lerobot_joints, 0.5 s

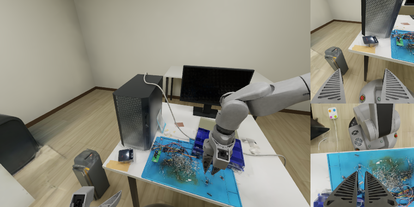R joints 55 -58 -150 -129 -8 6 56, 224 -217 103, 1 1 -100, 35 94 1, 19. L joints 143 0 1 -158 1 35 1, 147 233 67, 76 2 -65, 2 -100 -1, 119. Base. Camera -115 24 641, 87 0 -49, 0 -100 0
{"right_j1.pos": 55.4, "right_j2.pos": -58.5, "right_j3.pos": -150.0, "right_j4.pos": -129.0, "right_j5.pos": -8.0, "right_j6.pos": 5.8, "right_j7.pos": 55.9, "right_grip.pos": 16, "left_j1.pos": 142.9, "left_j2.pos": -0.4, "left_j3.pos": 1.0, "left_j4.pos": -157.7, "left_j5.pos": 1.0, "left_j6.pos": 35.1, "left_j7.pos": 1.2, "left_grip.pos": 99, "forward.pos": 0.0, "left.pos": 0.0, "turn_left.pos": 0.0}

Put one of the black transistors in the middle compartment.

{"right_j1.pos": 53.6, "right_j2.pos": -58.4, "right_j3.pos": -152.8, "right_j4.pos": -135.0, "right_j5.pos": -16.2, "right_j6.pos": -4.1, "right_j7.pos": 54.4, "right_grip.pos": 16, "left_j1.pos": 142.9, "left_j2.pos": -0.4, "left_j3.pos": 1.0, "left_j4.pos": -157.7, "left_j5.pos": 1.0, "left_j6.pos": 35.1, "left_j7.pos": 1.2, "left_grip.pos": 99, "forward.pos": 0.0, "left.pos": 0.0, "turn_left.pos": 0.0}
